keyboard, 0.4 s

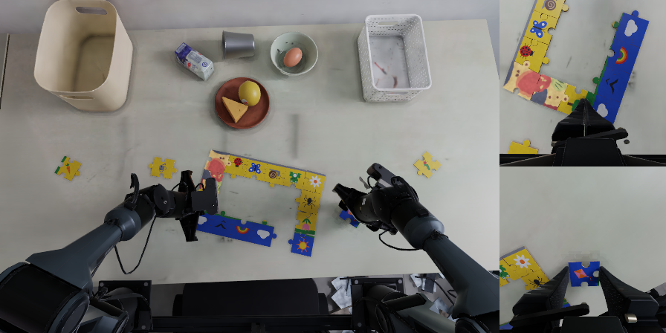R 264 800 59, 0 100 -1, 79 -1 -62, 50. L -113 820 72, 35 94 5, 11 1 -99, 0. Camera 834, 0 98 21, 100 0 0

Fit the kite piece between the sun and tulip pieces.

R> a3 r2 s2 q4 x2
